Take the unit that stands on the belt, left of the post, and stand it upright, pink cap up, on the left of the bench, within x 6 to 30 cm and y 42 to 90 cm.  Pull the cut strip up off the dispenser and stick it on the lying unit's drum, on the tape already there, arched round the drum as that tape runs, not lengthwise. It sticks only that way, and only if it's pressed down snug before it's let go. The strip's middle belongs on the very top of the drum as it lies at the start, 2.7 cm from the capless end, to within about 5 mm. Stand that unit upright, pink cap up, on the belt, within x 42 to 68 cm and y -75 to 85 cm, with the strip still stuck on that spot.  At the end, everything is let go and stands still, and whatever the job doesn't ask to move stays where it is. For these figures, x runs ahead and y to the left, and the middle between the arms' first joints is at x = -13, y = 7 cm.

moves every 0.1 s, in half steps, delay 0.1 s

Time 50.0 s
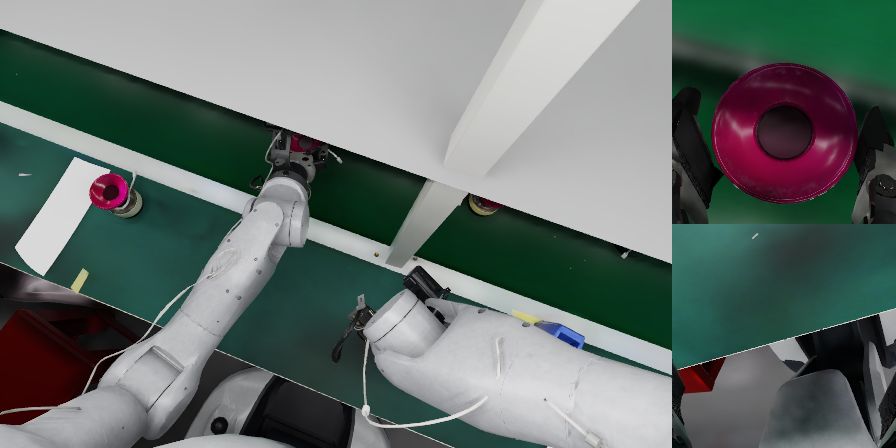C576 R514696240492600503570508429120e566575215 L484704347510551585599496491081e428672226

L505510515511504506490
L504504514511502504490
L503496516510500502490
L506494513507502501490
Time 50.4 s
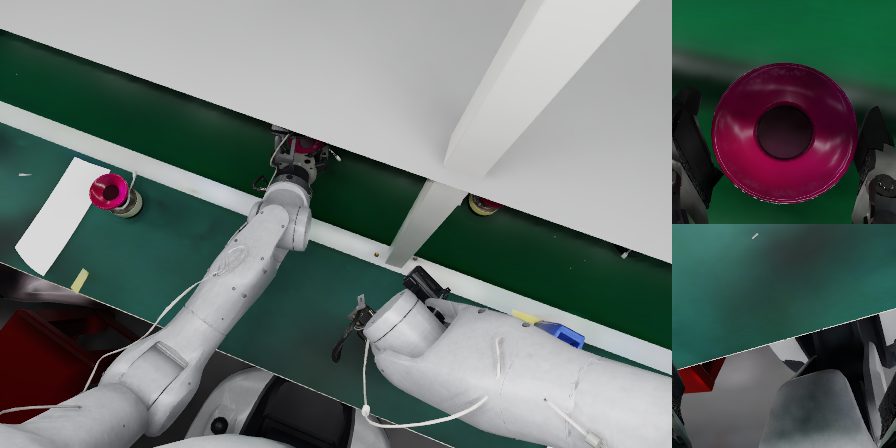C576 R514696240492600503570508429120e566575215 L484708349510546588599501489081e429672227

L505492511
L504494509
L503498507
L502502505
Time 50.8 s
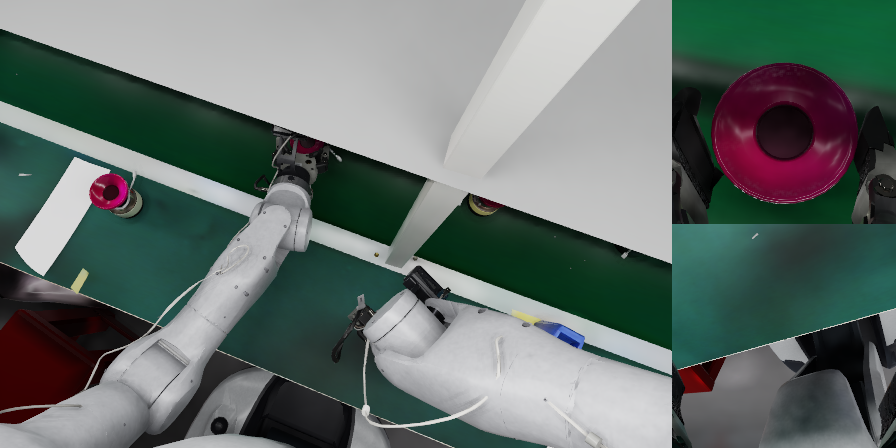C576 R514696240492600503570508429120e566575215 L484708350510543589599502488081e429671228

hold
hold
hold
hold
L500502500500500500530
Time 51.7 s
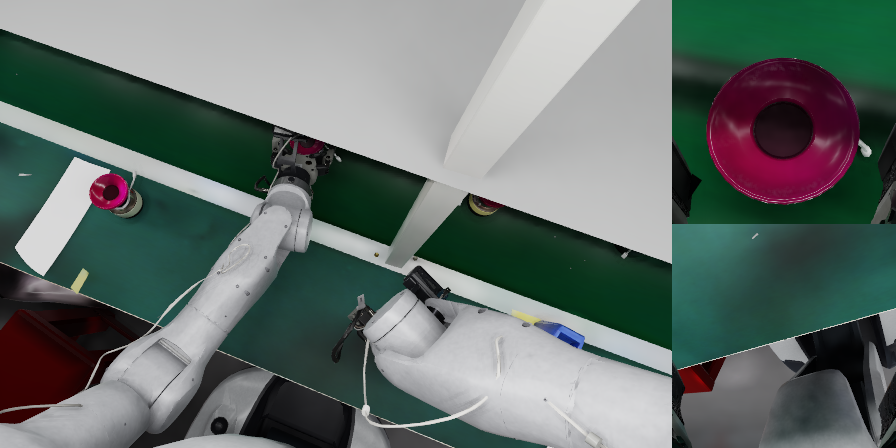C576 R514696240492600503570508429120e566575215 L484710350510543590599502488109e429671228

L502494504
L501496502
L497476477
L492458451
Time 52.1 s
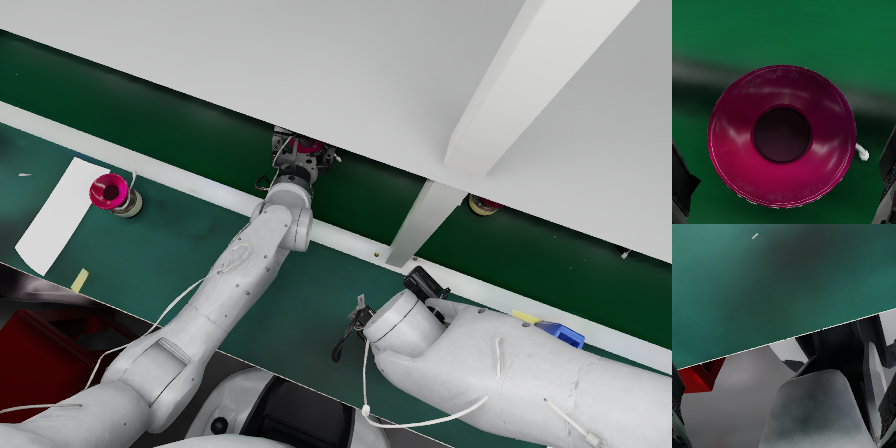C576 R514696240492600503570508429120e566575215 L485708349510543590599502488109e429672227

L490450441502500499508
L489452439500500500508
L489452439500500500509
L490450441502500499505
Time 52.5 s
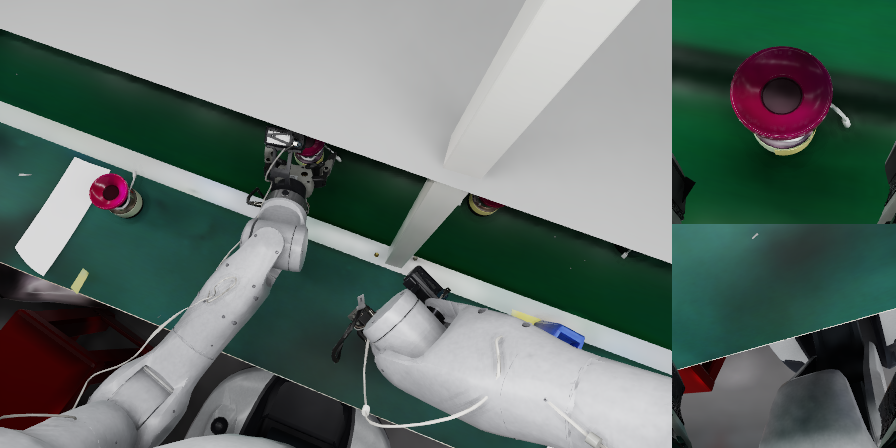C576 R514696240492600503570508429120e566575215 L483698338510543590599501488116e423674218

L493472464
L497492488
L496502500
hold
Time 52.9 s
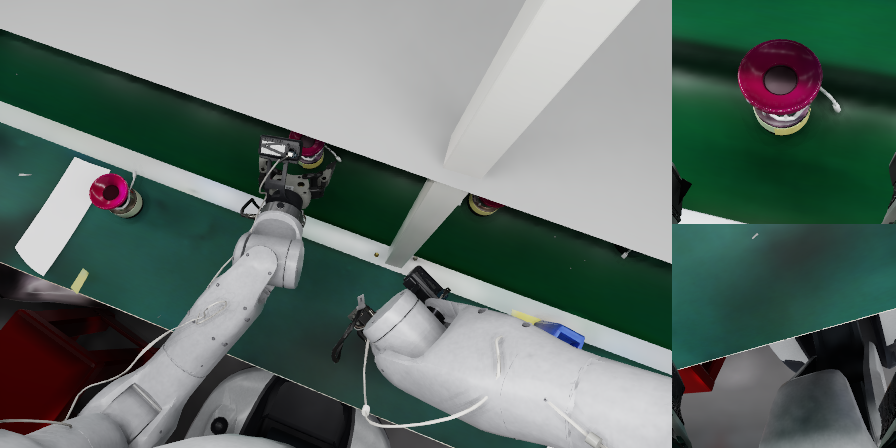C576 R514696240492600503570508429120e566575215 L482693332511542590599501488120e420675213

hold
hold
hold
hold
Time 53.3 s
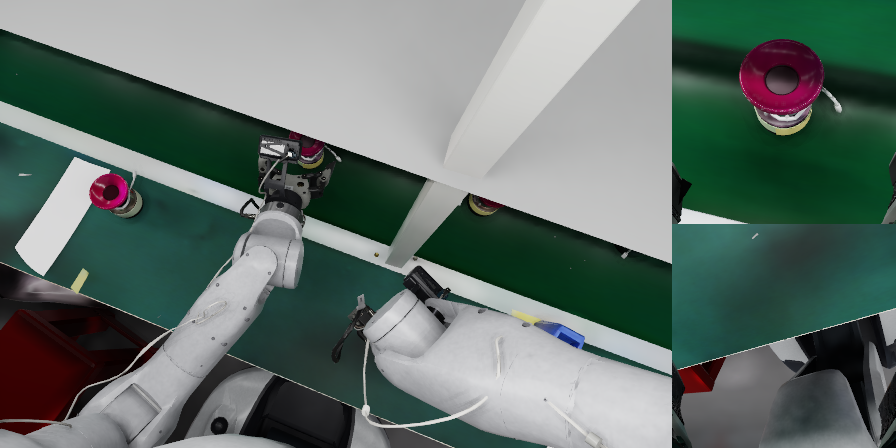C576 R514696240492600503570508429120e566575215 L482693332511542590599501488120e420675213

hold
hold
hold
hold
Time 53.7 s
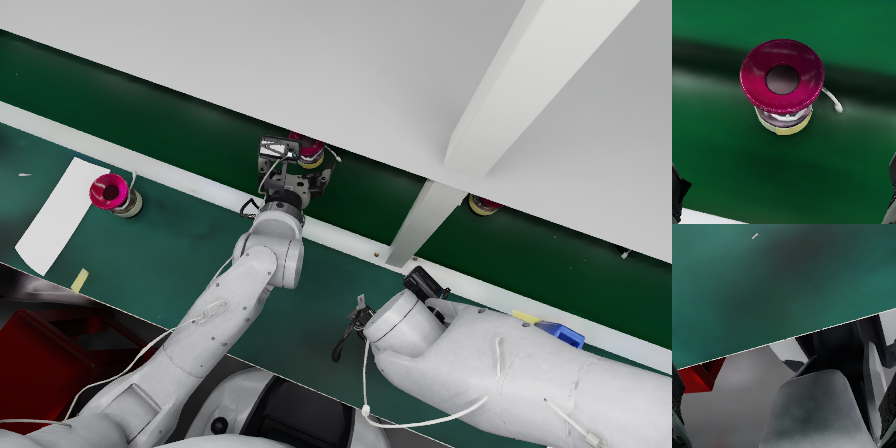C576 R514696240492600503570508429120e566575215 L482693332510542590599501488120e420675213

hold
hold
hold
hold
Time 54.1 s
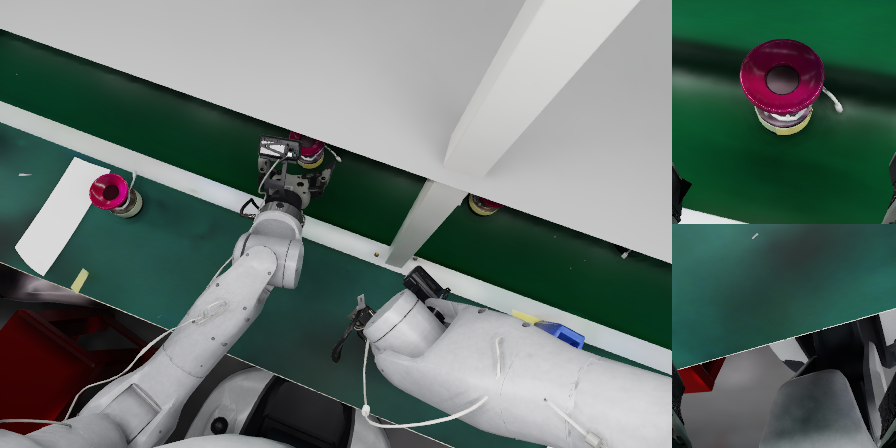C576 R515696240492600503570508429120e566575215 L482693332510542590599501488120e420675213

done
